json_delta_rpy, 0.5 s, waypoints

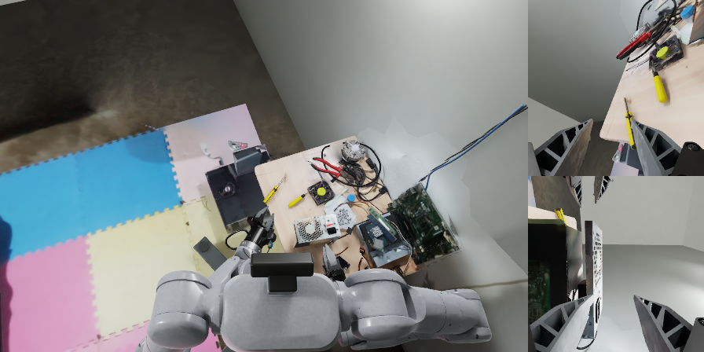R 185 -181 177, 97 23 0, 0 0 100, 39. L 335 2 109, 88 -40 -26, -44 -49 -75, 39. Camera -20 43 1268, 40 -2 -92, -2 -100 2

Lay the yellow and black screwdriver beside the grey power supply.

{"left": {"position": {"x": 59.6, "y": 12.5, "z": -31.8}, "rotation": {"roll": -12.0, "pitch": 29.6, "yaw": 8.7}, "grip": 0.49}}
